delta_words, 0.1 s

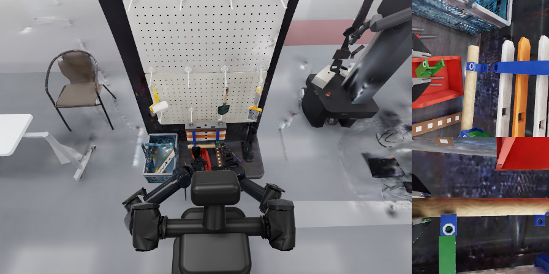R 101 1215 758, -31 1 95, 0 -100 1, 24. L -65 1150 624, -10 66 74, 99 0 14, 25. Camera 1342, -1 82 57, 100 1 0

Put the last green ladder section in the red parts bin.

R right 0 tipaway 0 close 24 L right 26 up 4 away 8 tipaway 1 cw 1 open 5
